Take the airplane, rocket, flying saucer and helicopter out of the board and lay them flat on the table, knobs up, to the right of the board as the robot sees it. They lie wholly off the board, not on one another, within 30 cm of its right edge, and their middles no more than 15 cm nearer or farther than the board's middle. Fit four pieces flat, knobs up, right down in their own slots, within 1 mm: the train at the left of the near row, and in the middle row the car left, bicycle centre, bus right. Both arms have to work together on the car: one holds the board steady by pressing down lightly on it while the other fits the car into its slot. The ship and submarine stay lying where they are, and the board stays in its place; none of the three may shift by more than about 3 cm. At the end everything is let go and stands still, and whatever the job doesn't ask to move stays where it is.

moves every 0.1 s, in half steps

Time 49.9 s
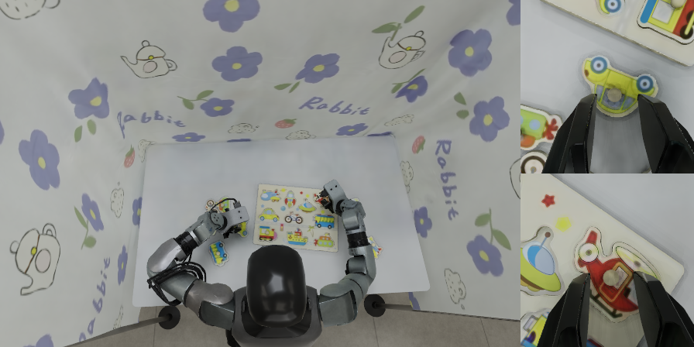C568 R563764330471583548586500552029e578718266 L488758306545588512533497406030e440704266

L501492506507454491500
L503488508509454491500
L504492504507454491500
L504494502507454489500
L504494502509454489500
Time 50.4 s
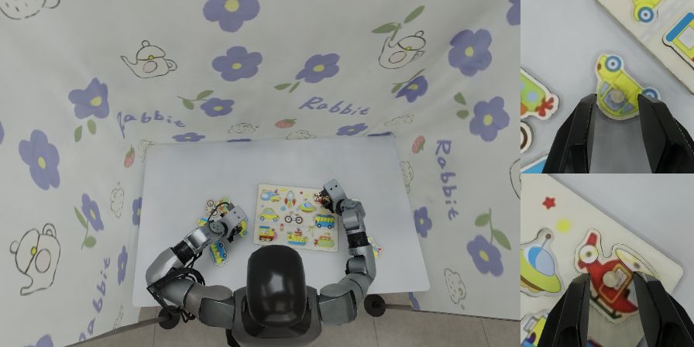C568 R563763330471583549586499552029e578718266 L488757307543585530561498421030e438708260

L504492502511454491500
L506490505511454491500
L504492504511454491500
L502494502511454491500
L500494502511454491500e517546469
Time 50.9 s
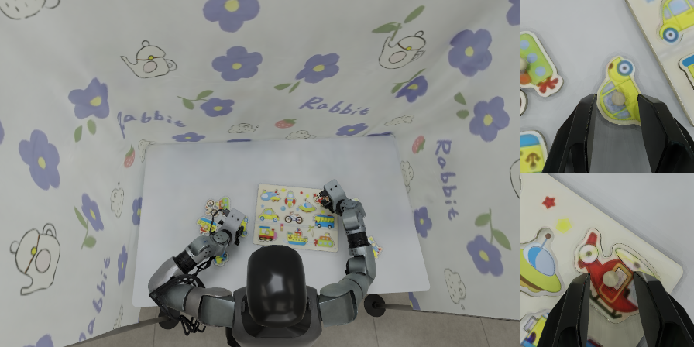C568 R563763330471583549586499552029e578718266 L487757307531580551586499449030e439715254

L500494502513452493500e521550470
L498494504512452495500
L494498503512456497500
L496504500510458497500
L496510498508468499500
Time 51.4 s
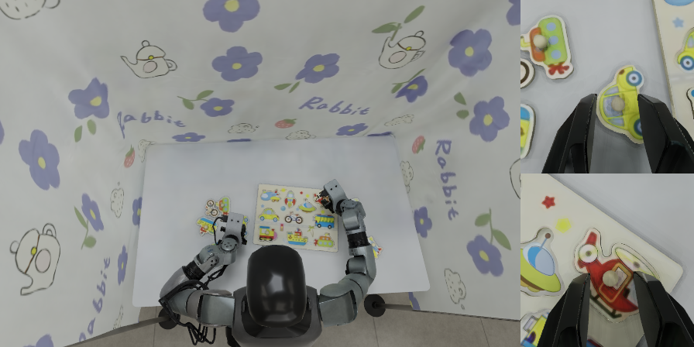C568 R563763330471583549586499552029e578718266 L487757308516575564597498478030e444724250

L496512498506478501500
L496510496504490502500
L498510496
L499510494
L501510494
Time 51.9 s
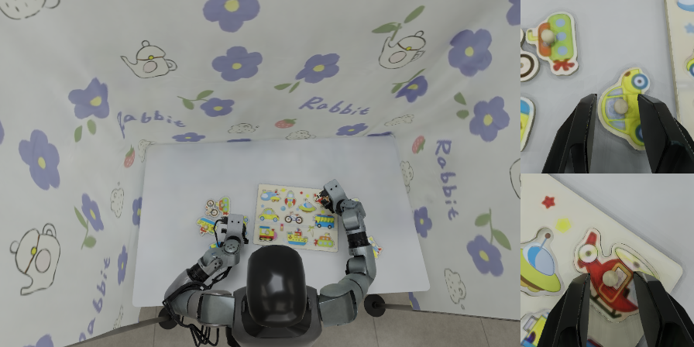C568 R563763330471583549586499552029e578718266 L486758309510574567599499487030e446727248

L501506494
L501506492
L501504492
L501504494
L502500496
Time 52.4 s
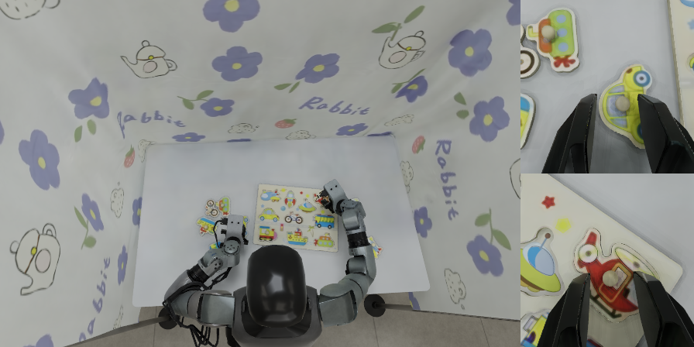C568 R563763330471583549586499552029e578718266 L486759308509574567599499487030e447727248

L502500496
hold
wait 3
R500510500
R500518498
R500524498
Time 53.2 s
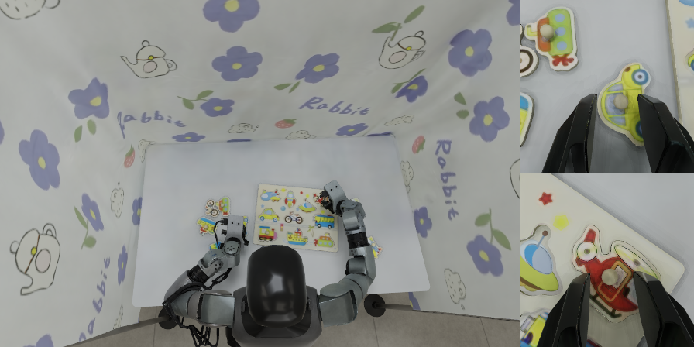C568 R563765330471583548586500551029e578719266 L486759308510574567599499487030e447727247

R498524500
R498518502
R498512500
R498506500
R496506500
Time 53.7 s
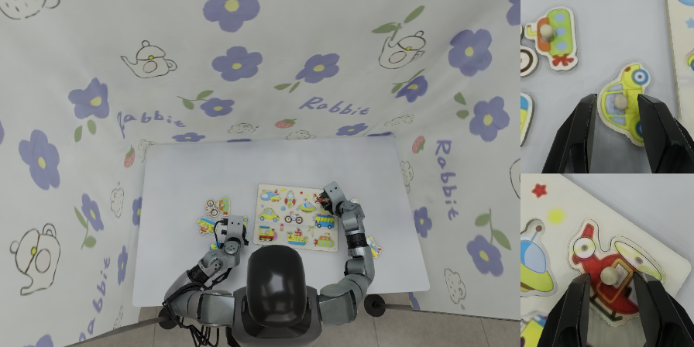C568 R563767330471583549586499551029e577720265 L486759308510574567599499487030e447727247

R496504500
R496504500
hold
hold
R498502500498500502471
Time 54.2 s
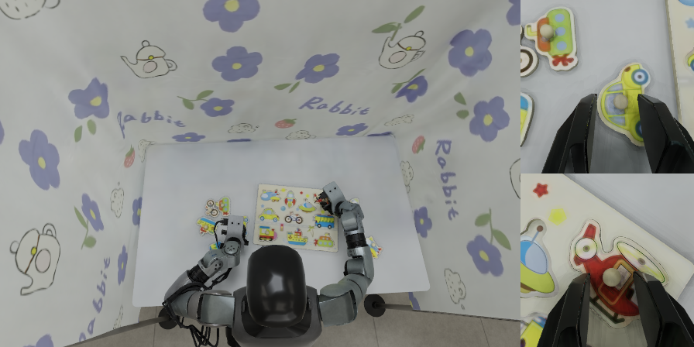C568 R563768330471583549586499552029e577720265 L486759308510574567599499487030e447727247

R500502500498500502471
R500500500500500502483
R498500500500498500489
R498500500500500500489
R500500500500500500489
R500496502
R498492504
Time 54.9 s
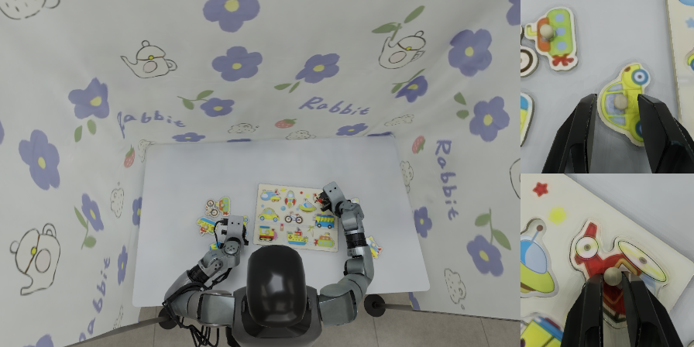C568 R563768330471583548586500552012e577720266 L486759308510574567599499487030e447727247

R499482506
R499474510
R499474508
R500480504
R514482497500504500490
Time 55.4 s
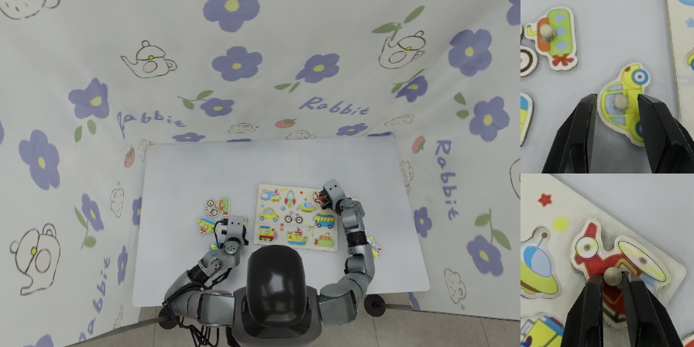C568 R563765331472583548586500551012e578719266 L486759308510574567599499487030e447727247

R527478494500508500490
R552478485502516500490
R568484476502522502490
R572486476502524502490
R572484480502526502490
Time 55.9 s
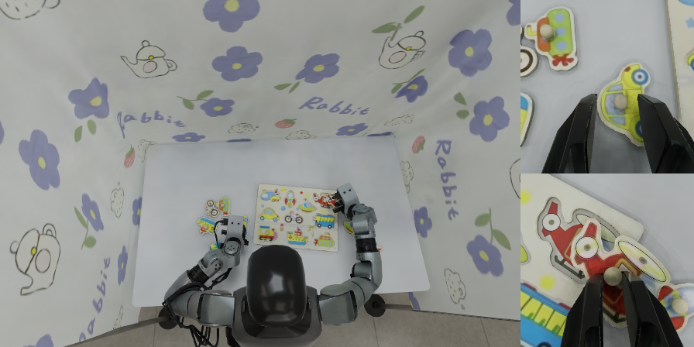C568 R575762326478583551592500540012e581718262 L486759308510574567599499487030e447727247

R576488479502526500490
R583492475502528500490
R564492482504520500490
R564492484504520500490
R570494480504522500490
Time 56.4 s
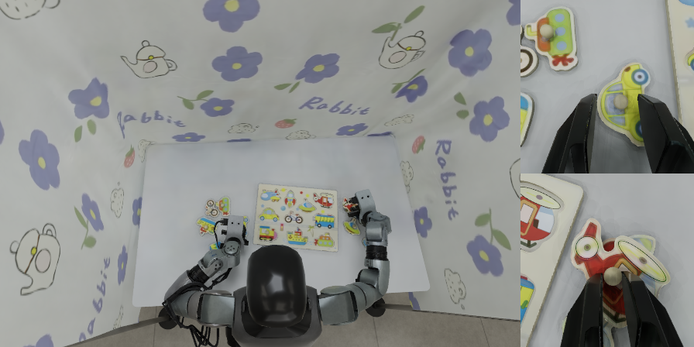C568 R587762322486583553597500526012e584717257 L486759308510574567599499487030e447727247

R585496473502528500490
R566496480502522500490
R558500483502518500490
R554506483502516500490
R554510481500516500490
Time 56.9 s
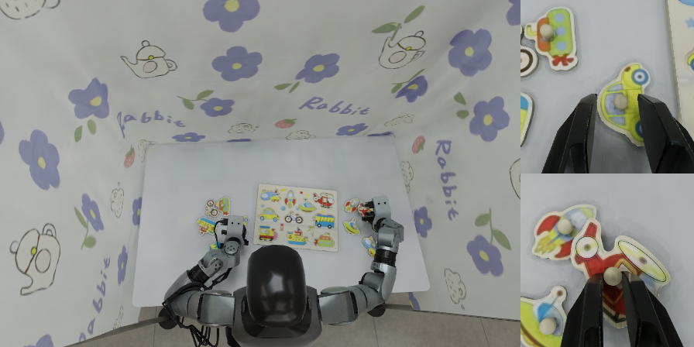C568 R601764317494583555600500510012e586716254 L486759308510574567599499487030e447727247

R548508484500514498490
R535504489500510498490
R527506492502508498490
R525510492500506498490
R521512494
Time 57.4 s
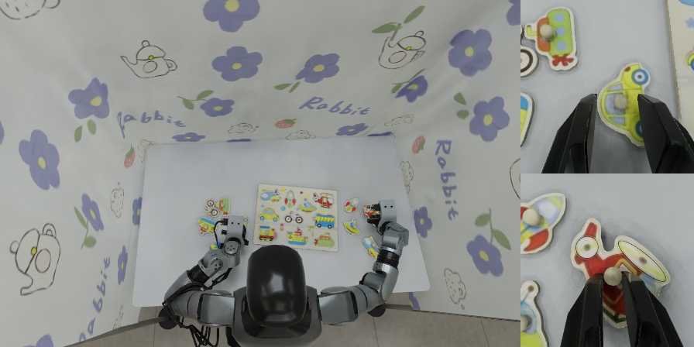C568 R606766316497583556600501504012e586716254 L486759308510574567599499487030e447727247

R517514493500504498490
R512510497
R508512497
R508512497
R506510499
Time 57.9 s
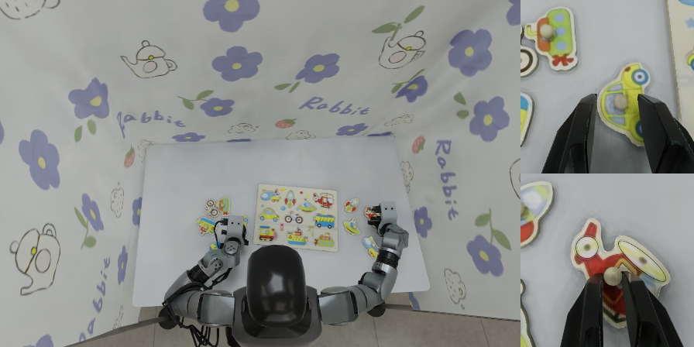C568 R608769315498583556600501503012e586717254 L486759308510574567599499487030e447727247

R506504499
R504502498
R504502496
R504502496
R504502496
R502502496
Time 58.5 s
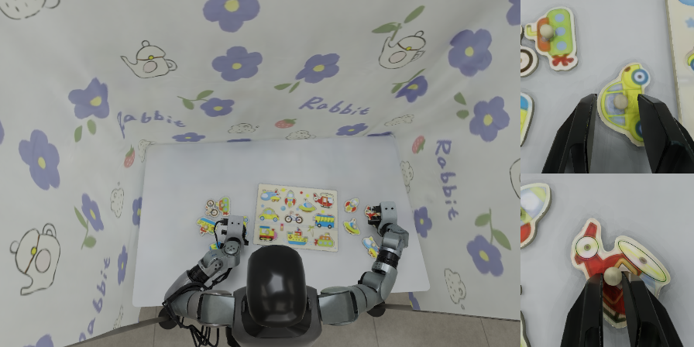C568 R608769315498582557600500503012e586717254 L486759308510574567599499487030e447727247

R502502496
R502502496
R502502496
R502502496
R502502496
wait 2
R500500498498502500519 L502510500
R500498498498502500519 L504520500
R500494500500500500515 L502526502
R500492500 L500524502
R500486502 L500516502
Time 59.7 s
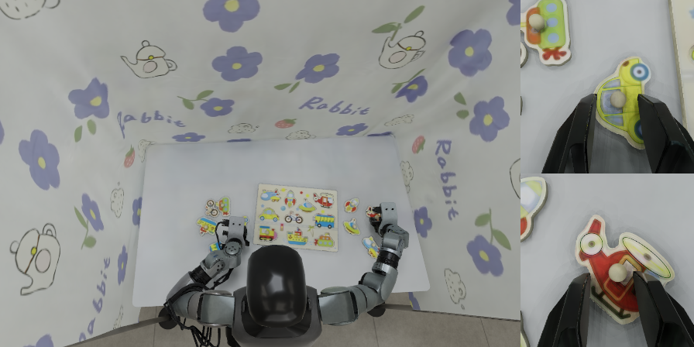C568 R609769314499583555600500502029e586717254 L487762308510574567599499487030e448728247

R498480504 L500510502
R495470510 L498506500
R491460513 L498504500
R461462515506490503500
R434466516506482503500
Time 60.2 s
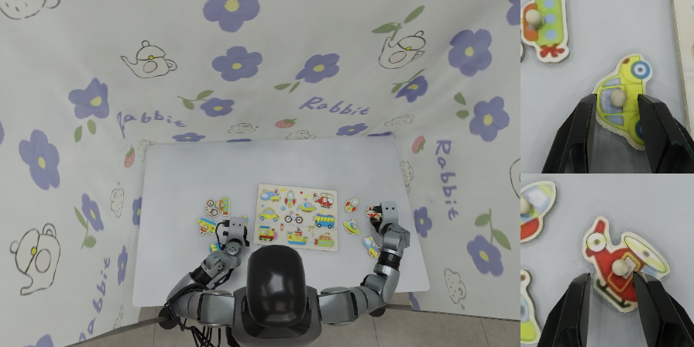C568 R608765313500584554600499502029e587716252 L487763307510574567599499487030e448729246

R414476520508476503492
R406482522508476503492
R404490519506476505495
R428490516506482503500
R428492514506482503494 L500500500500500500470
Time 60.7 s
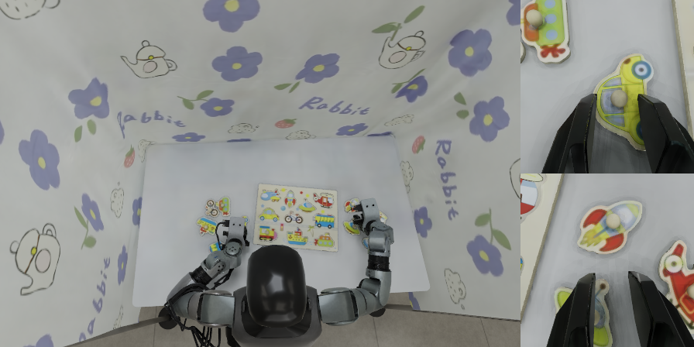C568 R591763315491583555598499518022e585719250 L487764308509574567599499487030e448729246

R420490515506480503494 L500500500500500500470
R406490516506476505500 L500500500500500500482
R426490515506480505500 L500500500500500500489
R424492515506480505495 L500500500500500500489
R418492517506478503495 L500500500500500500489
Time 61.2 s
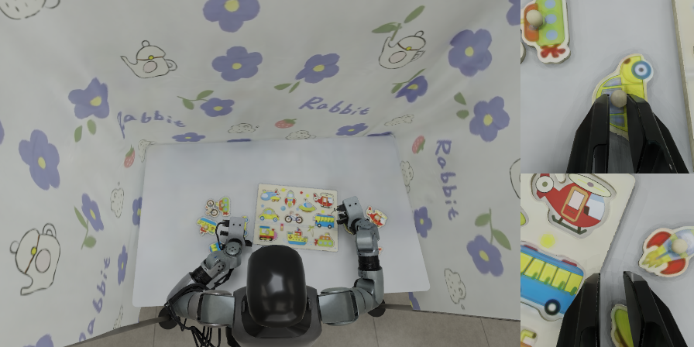C568 R577763316484583554595499530015e582722251 L487764308509574567599499487012e448729246

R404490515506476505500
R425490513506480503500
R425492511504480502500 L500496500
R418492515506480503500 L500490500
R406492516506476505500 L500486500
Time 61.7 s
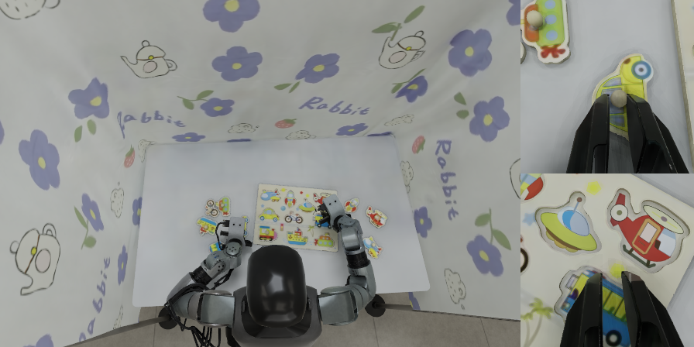C568 R560763318475582552590500544012e578724255 L487763308509574567599499487012e448729246

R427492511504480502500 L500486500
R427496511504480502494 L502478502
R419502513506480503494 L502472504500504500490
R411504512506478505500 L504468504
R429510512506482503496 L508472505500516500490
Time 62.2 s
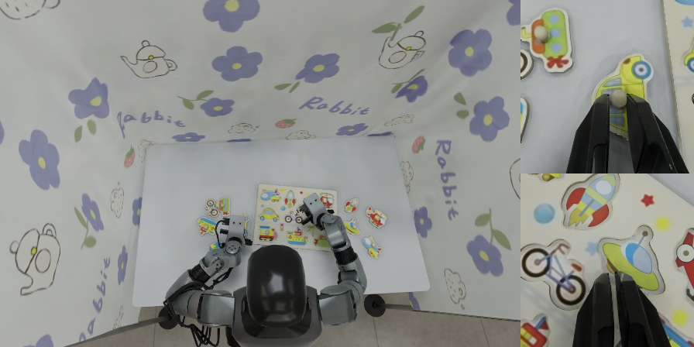C568 R543764319467581548582500557001e573726259 L487759308511574567599500485012e447727249

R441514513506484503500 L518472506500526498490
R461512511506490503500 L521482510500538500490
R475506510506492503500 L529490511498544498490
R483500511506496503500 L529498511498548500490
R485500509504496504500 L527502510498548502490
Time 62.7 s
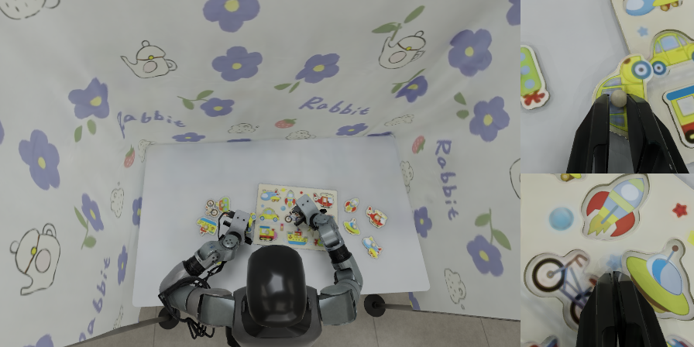C568 R539768319465581547580499561000e571727260 L493755310529573562591498459012e444723253

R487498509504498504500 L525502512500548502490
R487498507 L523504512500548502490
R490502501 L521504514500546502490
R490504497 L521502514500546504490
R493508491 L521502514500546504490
